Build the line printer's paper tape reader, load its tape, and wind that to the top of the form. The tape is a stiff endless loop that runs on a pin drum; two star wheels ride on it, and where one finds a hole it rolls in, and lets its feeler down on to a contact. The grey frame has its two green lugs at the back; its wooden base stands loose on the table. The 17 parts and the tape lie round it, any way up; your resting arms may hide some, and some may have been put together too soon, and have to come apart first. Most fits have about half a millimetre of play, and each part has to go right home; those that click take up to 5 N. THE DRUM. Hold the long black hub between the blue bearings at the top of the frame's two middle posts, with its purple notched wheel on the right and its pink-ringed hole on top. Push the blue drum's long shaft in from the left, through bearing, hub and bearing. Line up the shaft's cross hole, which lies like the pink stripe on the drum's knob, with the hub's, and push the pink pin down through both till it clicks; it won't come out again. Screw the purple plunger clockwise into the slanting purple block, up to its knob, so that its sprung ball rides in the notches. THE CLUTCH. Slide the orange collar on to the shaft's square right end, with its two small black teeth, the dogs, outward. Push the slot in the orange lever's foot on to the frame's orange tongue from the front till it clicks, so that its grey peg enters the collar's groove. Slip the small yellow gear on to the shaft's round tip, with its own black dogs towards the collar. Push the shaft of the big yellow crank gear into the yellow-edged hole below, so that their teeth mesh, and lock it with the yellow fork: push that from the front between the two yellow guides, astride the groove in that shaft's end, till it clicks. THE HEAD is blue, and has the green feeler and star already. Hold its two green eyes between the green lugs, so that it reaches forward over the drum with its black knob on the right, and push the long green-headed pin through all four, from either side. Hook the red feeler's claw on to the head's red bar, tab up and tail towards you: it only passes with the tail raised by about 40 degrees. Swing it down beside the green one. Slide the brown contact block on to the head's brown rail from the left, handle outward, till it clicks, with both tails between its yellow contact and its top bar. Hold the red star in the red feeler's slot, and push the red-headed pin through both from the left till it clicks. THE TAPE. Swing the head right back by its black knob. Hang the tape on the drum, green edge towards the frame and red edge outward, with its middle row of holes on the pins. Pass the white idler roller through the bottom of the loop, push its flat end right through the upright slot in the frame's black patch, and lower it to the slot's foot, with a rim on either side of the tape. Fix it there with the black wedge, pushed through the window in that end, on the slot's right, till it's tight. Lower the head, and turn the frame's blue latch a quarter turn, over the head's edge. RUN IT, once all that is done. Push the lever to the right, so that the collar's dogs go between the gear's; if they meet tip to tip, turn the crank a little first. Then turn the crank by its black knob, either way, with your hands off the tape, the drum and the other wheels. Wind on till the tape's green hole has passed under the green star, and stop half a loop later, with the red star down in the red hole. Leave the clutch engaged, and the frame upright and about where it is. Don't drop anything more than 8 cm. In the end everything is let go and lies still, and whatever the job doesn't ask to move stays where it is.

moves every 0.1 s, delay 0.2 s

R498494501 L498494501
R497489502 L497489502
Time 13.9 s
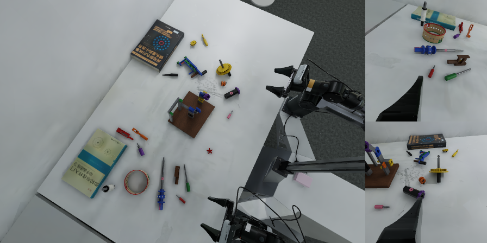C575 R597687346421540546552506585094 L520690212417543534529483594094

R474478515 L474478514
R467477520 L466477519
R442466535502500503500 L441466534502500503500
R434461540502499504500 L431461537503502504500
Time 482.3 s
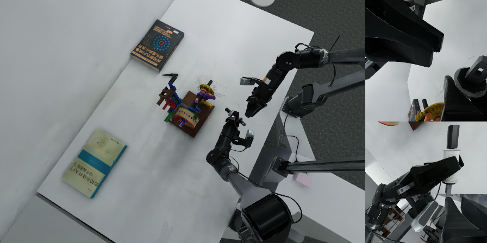C575 R564678299468573439577558528016 L557689306545530584510592462023

R494509491
R494508491
R494507491
R494506492
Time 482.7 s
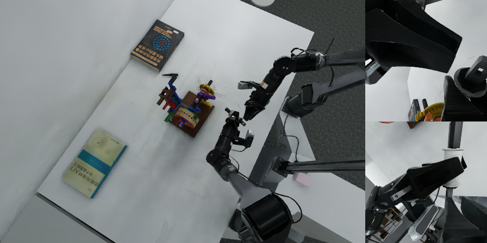C575 R563681297469573440577557529016 L557689306545530584510592462023

R495504493
R495505494
R495505494
R495506493
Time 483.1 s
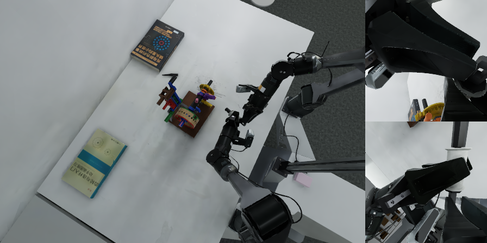C575 R562684295468573440577557529016 L557689306545530584510592462023

R496503495
R497501497
R498500498499500500483
R498500498499500500483
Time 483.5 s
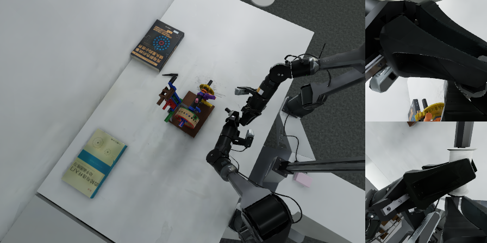C575 R561685294468573440577557529016 L557689306545530584510592462023

R499500499499500500492
R499500499499500500492
R499499499499500500493
hold
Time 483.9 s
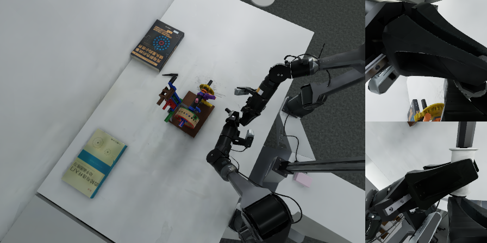C575 R561685294468573439577557529008 L558690305545530584510592461023

hold
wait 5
L500499499
L500499499500500500514
L500499500500500500514
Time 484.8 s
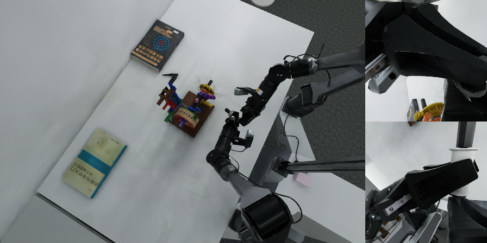C575 R561685293468573439577557528008 L557690305545530584510592461024

L500499500500500500511
hold
hold
hold
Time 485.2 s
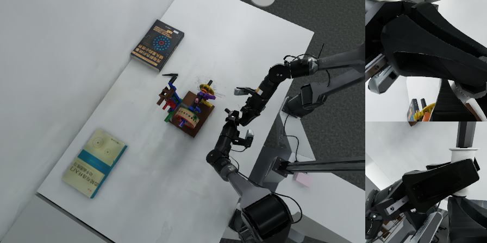C575 R561685293468572439577558528008 L557690305545530584511592461036

L500500500
L498499496
L497498493
L495497489
L495499486
L495500486
L498501489
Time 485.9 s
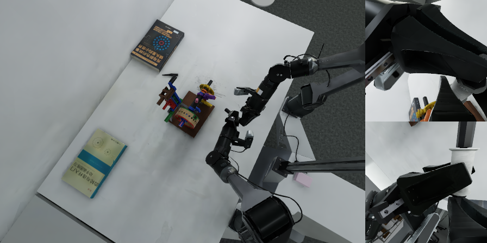C575 R560685293468572439577558527008 L556688303545529584511592462036

L499501490
L499501490
L498501490
L498501489
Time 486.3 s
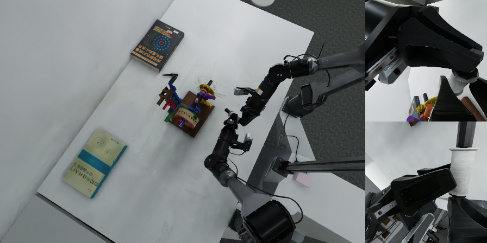C575 R560685293468572439577558528008 L555687301545529584511592462036

L498501490
L500502492
L501502495
L502503496
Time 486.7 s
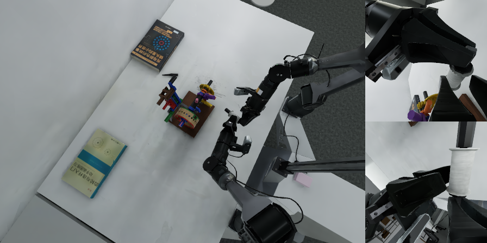C575 R560685293468572439577557528008 L553686299545529584511592462036

L501503496
L501503496
L502503497
L502503497
L501502498
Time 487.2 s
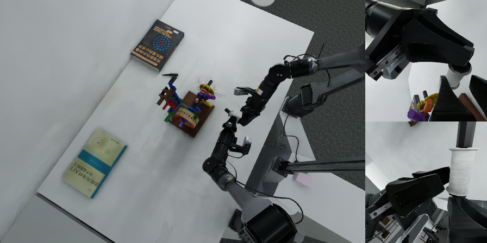C575 R560685293468572439577557528008 L553687298545530584511592462036

hold
hold
hold
R501501499502496501493 L497500498499499500500
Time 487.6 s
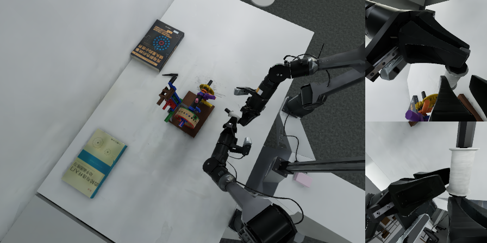C575 R560685293468572439577557528008 L554687298546530584511592461036

R501503498504493502493 L495500495498499499500
R503505497507487503493 L493501493498498498500
R504508495510482504493 L492501492498497498500
R506510494513476506493 L492501491498497498500
R507512494515471506493 L491500491497497498500
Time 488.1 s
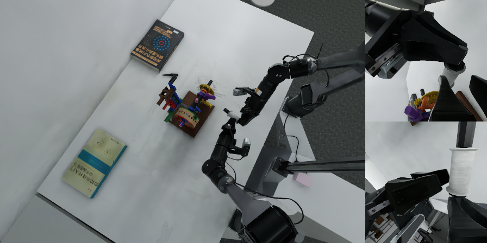C575 R560686293471575441572558538008 L552687296544531584513591460036

R507514495517466507493 L489501488496497497500
R507515496519463508493 L487502485495496496500
R506516498519461508493 L486502483495495496495
R505515500520460508493 L487502483495495496495
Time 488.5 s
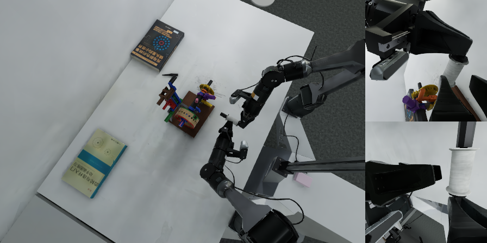C575 R561689292483584448549553569008 L548687292542533585517589457036

R503515502520460507493 L489502485496495496495
R502514503519460507493 L491502487497496496500
R500513504519460506493 L492502488497496497500
R498512505519460506493 L492502488497497497500
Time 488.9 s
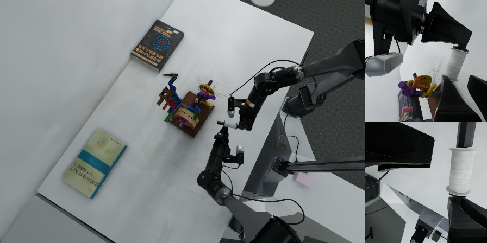C575 R561694292495593465504536593008 L544688286538535586523586454030

R495510506519461506493 L491502484495495496500
R493509506519461505493 L489503480494494495500
R493507506517465504493 L487505475493492494500
R493505505516469503493 L486506472492491493500
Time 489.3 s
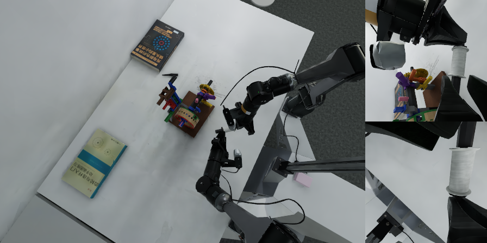C575 R558697293499598481467518593008 L541688282535537586528583452030

R495504504513476502493 L487508468491489491500
R495503503510480501493 L488510465490488489500
R497502503508485500493 L493512478492490491500
R499502502506489500493 L499512493495494494500
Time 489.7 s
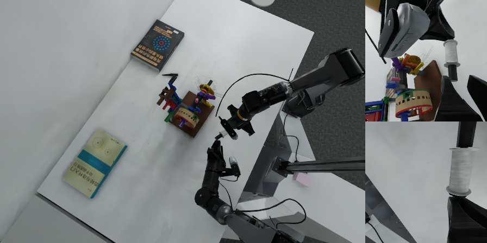C575 R555698294498600496440502580008 L536690270527543586543574449030

R501501502504493500493 L501508501497497497500
R502501501502496499493 L498506502498498499500
R502501501 L497505502
R503501500 L497504502
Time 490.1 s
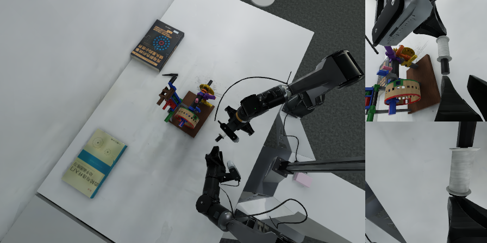C575 R555698295498600499435499576008 L536692269527544586547572448030

R503501500 L497504502
R503501500 L497504502
R502501500 L497503501
L498502501
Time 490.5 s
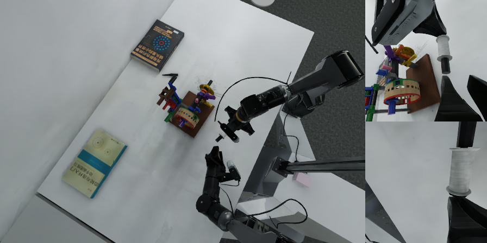C575 R555698294499600500434499575008 L536692269526545585547571448030

hold
hold
hold
hold
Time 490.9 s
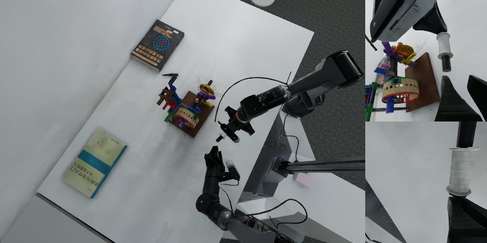C575 R555699294499600500434499575008 L536693269526545585548571448030

L501502506
L502505513
L502507518
L501506518
L500504514
